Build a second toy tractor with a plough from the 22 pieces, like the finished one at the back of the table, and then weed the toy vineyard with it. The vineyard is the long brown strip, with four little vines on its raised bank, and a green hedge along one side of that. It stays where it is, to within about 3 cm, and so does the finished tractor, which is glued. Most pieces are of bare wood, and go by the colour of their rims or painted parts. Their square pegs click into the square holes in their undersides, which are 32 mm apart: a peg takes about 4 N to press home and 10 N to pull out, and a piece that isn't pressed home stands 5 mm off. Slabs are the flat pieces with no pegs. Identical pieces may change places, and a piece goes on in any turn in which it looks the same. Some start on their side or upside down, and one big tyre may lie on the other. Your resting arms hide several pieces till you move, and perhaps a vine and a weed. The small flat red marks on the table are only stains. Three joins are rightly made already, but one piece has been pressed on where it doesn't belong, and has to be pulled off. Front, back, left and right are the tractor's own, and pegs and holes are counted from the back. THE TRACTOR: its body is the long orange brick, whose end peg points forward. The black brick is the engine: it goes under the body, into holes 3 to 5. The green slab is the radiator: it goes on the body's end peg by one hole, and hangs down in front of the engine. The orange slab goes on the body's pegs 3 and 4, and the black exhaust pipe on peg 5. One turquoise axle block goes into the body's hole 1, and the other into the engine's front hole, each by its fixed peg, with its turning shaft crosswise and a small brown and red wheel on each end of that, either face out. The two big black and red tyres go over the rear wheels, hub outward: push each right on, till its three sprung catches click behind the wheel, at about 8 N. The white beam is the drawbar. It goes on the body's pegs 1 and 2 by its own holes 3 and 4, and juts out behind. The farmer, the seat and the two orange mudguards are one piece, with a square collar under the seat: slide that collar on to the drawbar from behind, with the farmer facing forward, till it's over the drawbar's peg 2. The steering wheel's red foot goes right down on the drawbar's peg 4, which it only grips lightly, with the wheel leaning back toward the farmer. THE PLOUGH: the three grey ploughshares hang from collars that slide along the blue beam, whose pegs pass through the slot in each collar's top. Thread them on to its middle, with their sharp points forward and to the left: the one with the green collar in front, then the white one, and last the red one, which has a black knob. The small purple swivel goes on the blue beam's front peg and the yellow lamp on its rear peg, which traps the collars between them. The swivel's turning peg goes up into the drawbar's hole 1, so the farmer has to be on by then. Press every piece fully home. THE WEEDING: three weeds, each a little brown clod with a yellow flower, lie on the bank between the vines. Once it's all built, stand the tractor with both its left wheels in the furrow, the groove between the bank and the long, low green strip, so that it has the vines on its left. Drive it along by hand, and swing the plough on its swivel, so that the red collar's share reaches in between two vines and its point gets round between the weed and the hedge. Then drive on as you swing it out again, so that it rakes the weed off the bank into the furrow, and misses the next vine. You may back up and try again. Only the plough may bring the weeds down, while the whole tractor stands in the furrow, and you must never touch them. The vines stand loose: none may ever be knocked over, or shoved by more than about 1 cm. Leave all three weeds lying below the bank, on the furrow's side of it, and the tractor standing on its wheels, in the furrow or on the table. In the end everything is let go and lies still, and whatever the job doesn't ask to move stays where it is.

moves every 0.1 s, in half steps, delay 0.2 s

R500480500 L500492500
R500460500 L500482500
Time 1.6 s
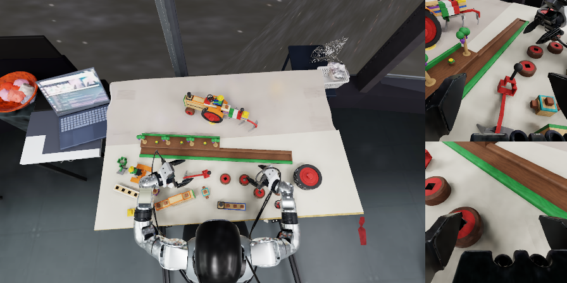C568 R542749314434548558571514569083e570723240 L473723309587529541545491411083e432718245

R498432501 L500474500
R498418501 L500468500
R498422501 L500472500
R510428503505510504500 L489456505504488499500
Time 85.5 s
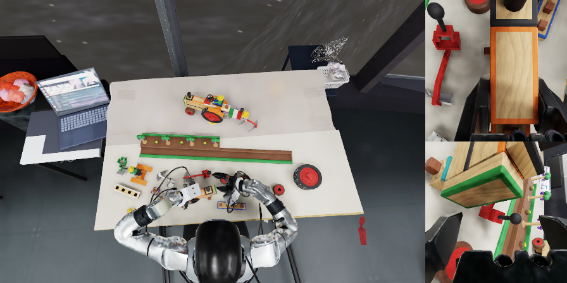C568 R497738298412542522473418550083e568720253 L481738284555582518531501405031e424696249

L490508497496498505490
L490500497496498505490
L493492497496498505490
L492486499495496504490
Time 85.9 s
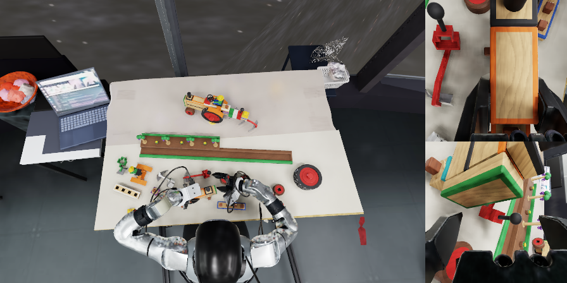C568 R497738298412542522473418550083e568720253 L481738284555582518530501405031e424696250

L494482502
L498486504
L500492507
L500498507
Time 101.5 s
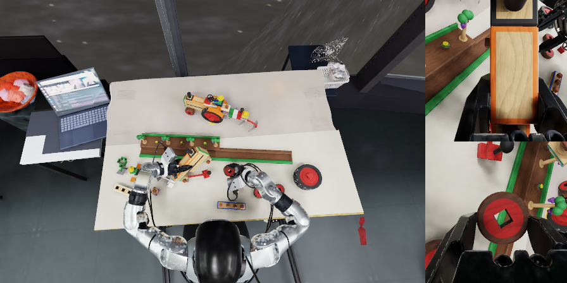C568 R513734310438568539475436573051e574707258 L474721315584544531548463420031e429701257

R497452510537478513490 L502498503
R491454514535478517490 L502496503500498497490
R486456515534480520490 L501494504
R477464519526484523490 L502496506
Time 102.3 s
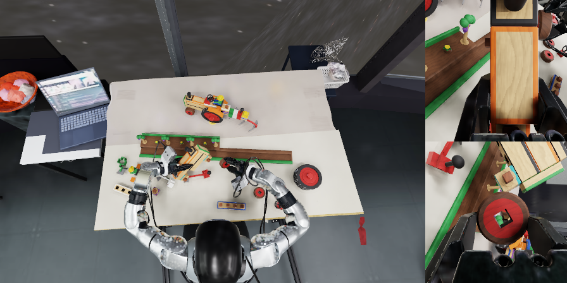C568 R507720315418537544479409536051e574708258 L474720317584543532549463421031e429701258

R491500514
R491502514
R492502513500500503490
R492500513
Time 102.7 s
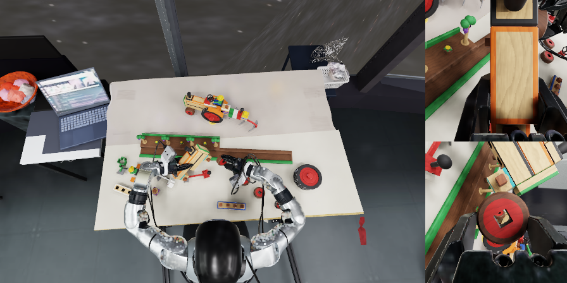C568 R505720318416532543481407533051e571709261 L474720317584543532549462421031e429700258

R492500513
R496498508
R498498504
R500496500
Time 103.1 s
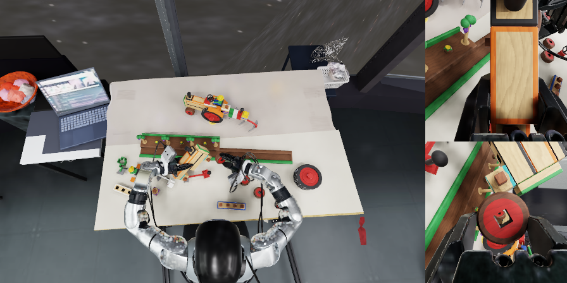C568 R503721320415532543482407533051e570710262 L474720317584543532549462421031e429700258

R498494501
R498494501
R500494500
R500494500
R500494500
R500494500
R500496500
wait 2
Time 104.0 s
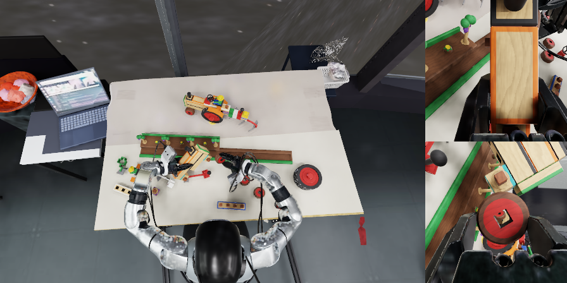C568 R503721320415532543482407533051e569710263 L474720317584543532549462421031e429700258

R487498492502490506490
R477500485504482512490
R470506480502476516490
R472512478499476513490
R480512482500480507490
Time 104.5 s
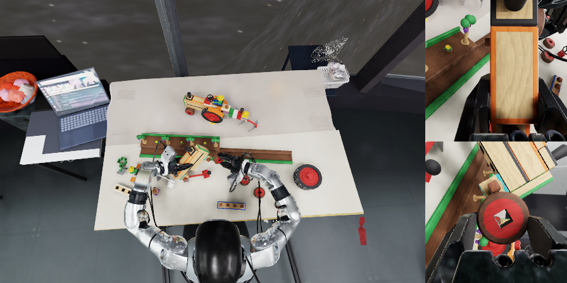C568 R500719318411526538485406530051e568710264 L474720317584543532549462421031e429700258

R484512485499484506490
R485512486498486504490
R485512486498486504490
R486510488501486504490
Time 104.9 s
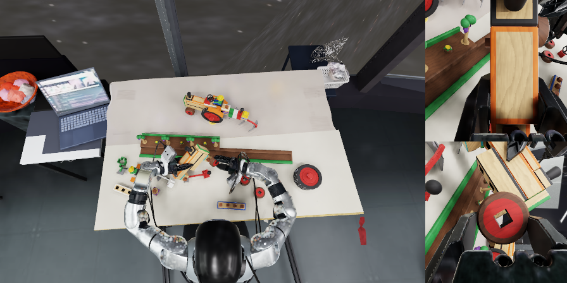C568 R497719315406519527489405528051e565711266 L474720317584543532549462421031e429700258

R490512490500490503490
R492512496
R494512499
R494510502
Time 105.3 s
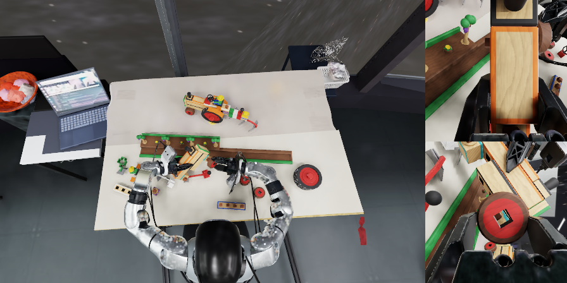C568 R495719314404516521490404526051e563711268 L474720317584543532549462421031e429700258

R495510504
R496510501
R497510500
R498510497
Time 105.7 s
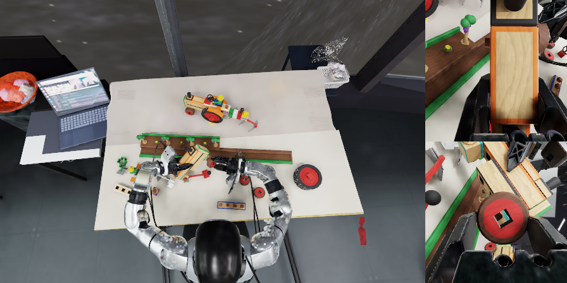C568 R494720315403516521490404527051e562711269 L474720317584543532549462421031e429700258

R498510497
R498508497
R498508497
R499506498
hold
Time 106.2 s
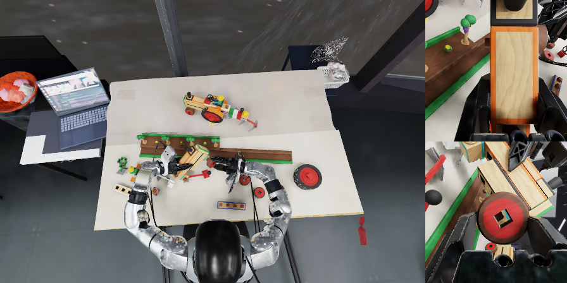C568 R494720315403516521490404527051e561711269 L474720317584543532549462421031e429700258

hold
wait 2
R497504502499498498490
R496506505
R496508508
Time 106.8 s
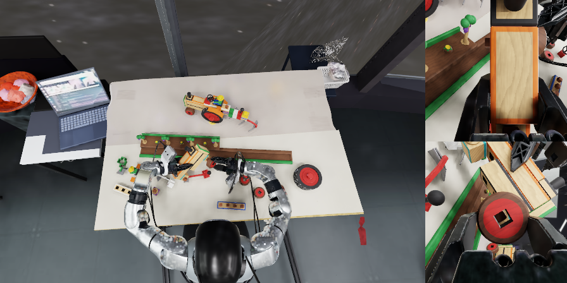C568 R494721315403517520489404527051e561711269 L474720317584543532549462421031e429700258

R497508507
R495504504
R494502502
R492500499
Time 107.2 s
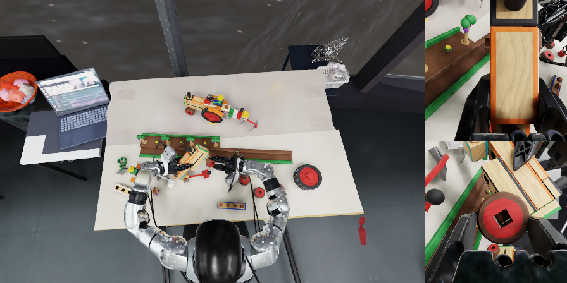C568 R493722315403517519488405527051e559711271 L474720317584543532549462421031e429700258

R490498497
R491496494499504498490
R493496493498508497490 L503498498
R494494495498516494490 L503498498
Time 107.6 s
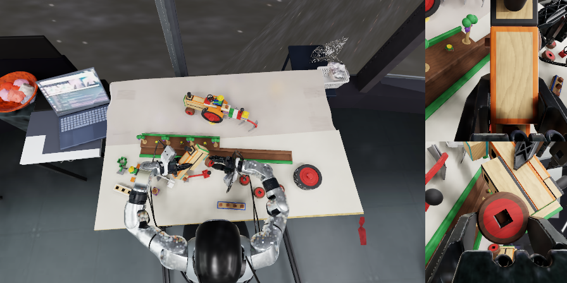C568 R492722316404518521488405528051e560712270 L474720317584543533550463422031e429700258

R493494497499522491490 L504498499
R494496499499528488490 L504498499
R494496499498528487490 L503498500
R496498501499524488490
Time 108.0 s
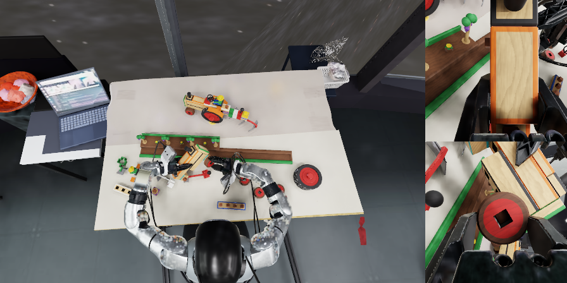C568 R491723316408524531486406531051e562713267 L474721317584544532550462422031e429700258

R498498501501518492490
R500498500502508496490
hold
hold
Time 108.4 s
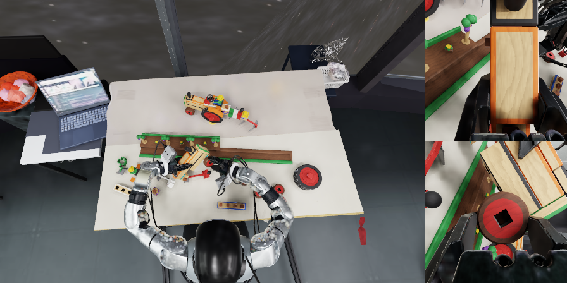C568 R491723317414530542484407533051e564715264 L474720317584543533550463422031e429700258

hold
R497502502
R493504507 L502498499
R497506510500502503490 L509494491499504496490
R500508510498504501490 L518490484499510491490
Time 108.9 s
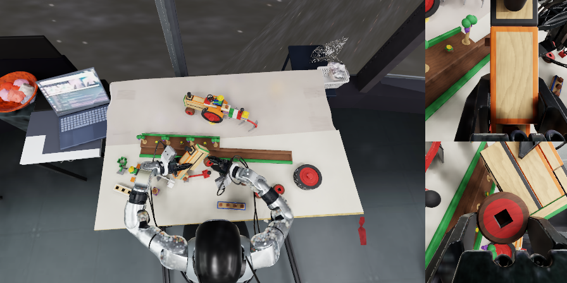C568 R491723317415530543484407533051e564715264 L474720317584543533550463422031e429700258

R503508510 L526484478499514488490
R505510511499506498490 L530482473499518486490
R505510511498506497490 L533482471498518484490
R507510513498506497490 L538478470497520482490
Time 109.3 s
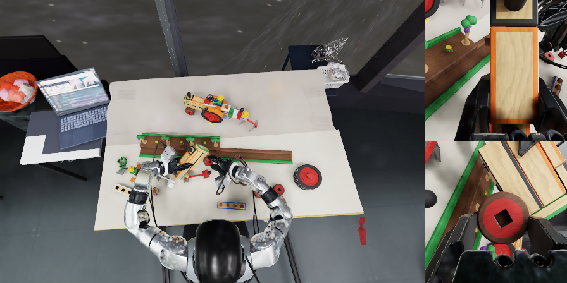C568 R491723318415529543485407533051e563716264 L474720317584543533550462422031e429700258

R505510511498506497490 L536478471498520484490
R505508511498506497490 L536480471498522484490
R505508511498506497490 L534478473499520486490
R505508511499506498490 L532478472499520486490
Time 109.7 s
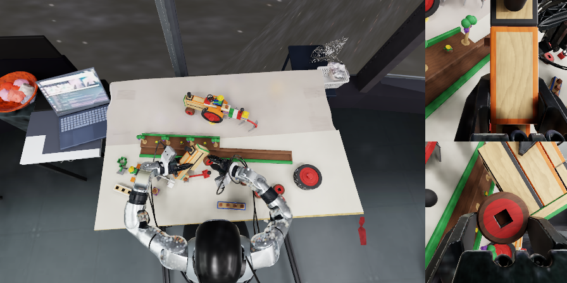C568 R491723318415529543485407533051e563716264 L474720317584542533550462422031e429701258

R503506508499504498490 L524484478500516490490
R501504504 L518488484500512493490
R500504500499502498490 L513492488501508494490
R500504500500500500490 L509494491500506497490
R500504500 L510494493502506496490
R499504498 L506496495502504499490
R498502497 L502500499500502500490
R498502494497498500490 L498502501501500502490
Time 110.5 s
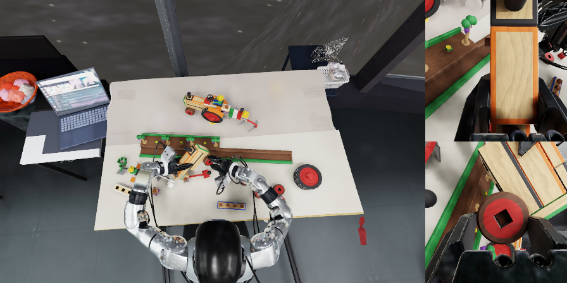C568 R490723318415529543485407532051e563716264 L474720317584542533550462422031e429701258

R497502492 L494504505501498504490
R498502494 L495504504
R496502495 L495504504
R496502495 L495504504
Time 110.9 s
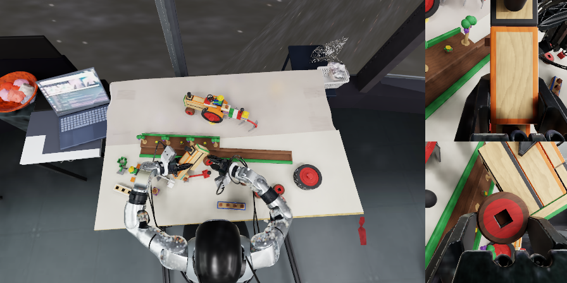C568 R490723318415529544485407533051e563716264 L474720317584542533550462422031e429701258

R498502497 L495504504
R496502495 L495504504
R496502495 L495504504
R498502497 L495504504
L495502504
L495502504
L497502502
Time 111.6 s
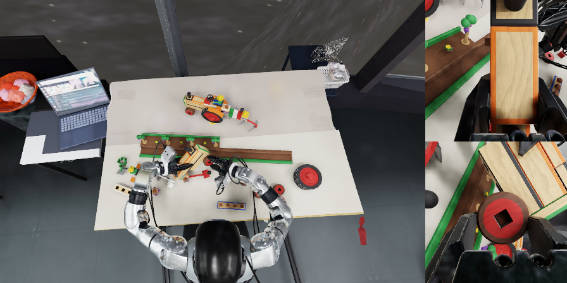C568 R490723318415530543484407533051e563716264 L474720317584543533550462422031e429701258

L497502502
L497500502
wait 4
R500500500501500502519 L500500500502500499490
R500500500500500500519 L504498499500502497490
R505500506500504500513 L505498496
R509500513500506500500 L507498493496506495490
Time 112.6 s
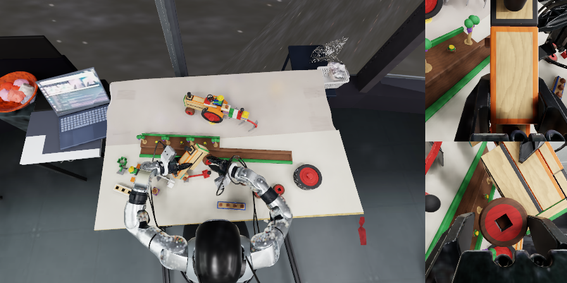C568 R489723316414529541484407533062e563716264 L474721318583544535551464422031e429701258

R524494500 L507498493498504497490
R539486489 L509498491498504497490
R553478481494508505500 L512496496499502496490
R555474477484512509500 L514494499501502492490
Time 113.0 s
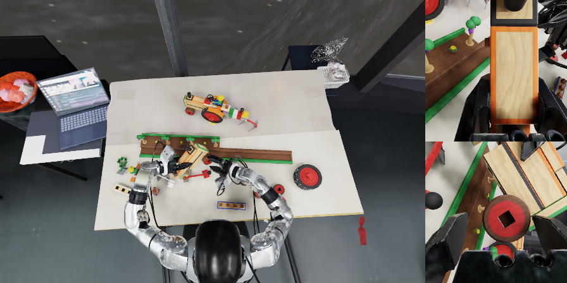C568 R492723316415530542484407533069e564715263 L473720318583543535552464422031e429701258

R554482483472518513505 L517492507502498489490
R551488488467520512505 L518490511503496488490
R547502490461520508500 L519486516505494486490
R549512492461520504500 L517486517505492486490
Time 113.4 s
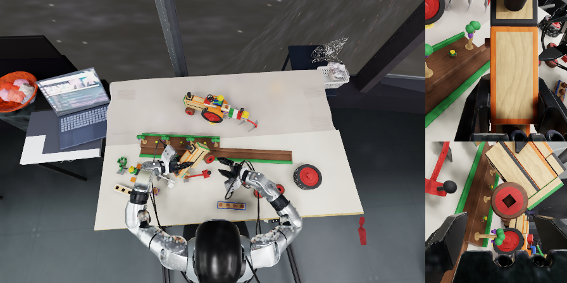C568 R502721313417532545491411545072e571714257 L475720319584540537551464422031e430702259

R544524493458520501500 L519484516505494486490
R544530493459522498500 L518482514504494485490
R544538493458522496500 L519482513505494484490
R544542493458522493500 L519482513505494484490
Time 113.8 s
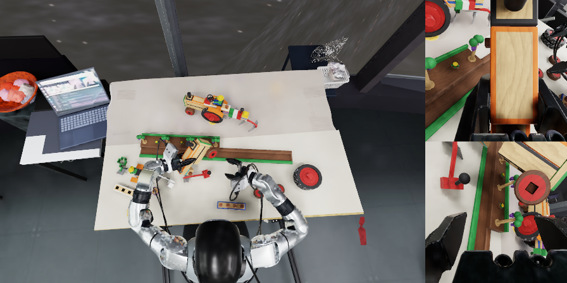C568 R509723311421541546499425566073e575712253 L478718323584534543553464424031e431704259

R544544493458522493500 L519482513505494484490
R544546493459522491500 L521478512505496484490
R546546492459522491500 L521478512504496482490
R547546490459522491500 L519478513504496482490
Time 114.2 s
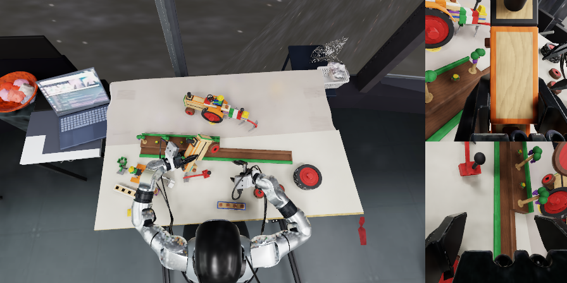C568 R516730310428555543506443582073e576710251 L480715326584526548555462426031e433706260

R547544490459524491500 L518478514504494482490
R549544492460526489500 L517480513503492483490
R548542488460526489500 L515480511503492483490
R547540486462526488500 L517478510503494483490
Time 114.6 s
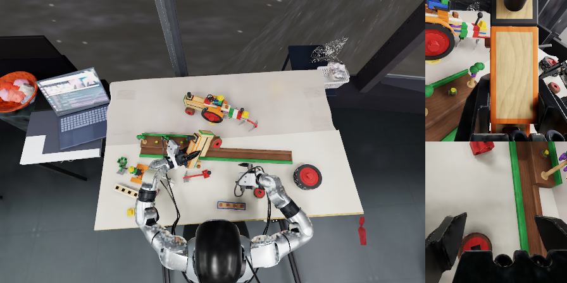C568 R523738308436568536515464592073e577709251 L483712330583517553555459427031e435709261

R534526493474518492500 L515480504503498488490
R531522492477518492500 L512482503503498488490
R531520492477518492500 L512484503503498488490
R532520489476518490500 L514482502503498488490
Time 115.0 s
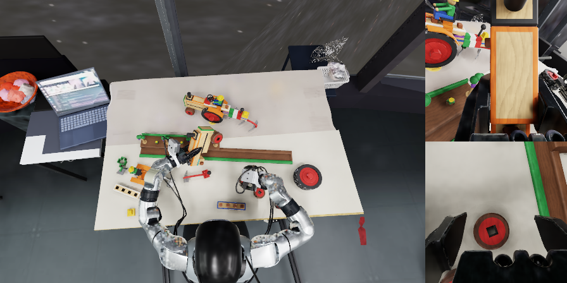C568 R529743306443577529525482595073e577708252 L484710332581511558556456430031e437711262

R525514494483514493500 L512486499503500490490
R523512494485512493500 L510488497501500492490
R523510494488512494500 L512488499501500492490
R524510492487514492500 L512486499503500490490
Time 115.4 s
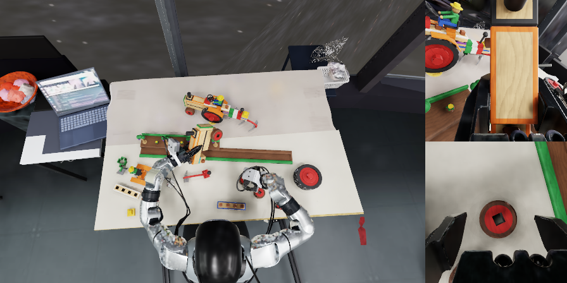C568 R532746304448582524532492595073e577707253 L484708334579507561557454432031e438712262

R524510492487514492500 L512486499503500490490
R521508492487512492500 L510486500503500490490
R518506494491510494500 L510490497503500493490
R513504498495506496500 L511492495
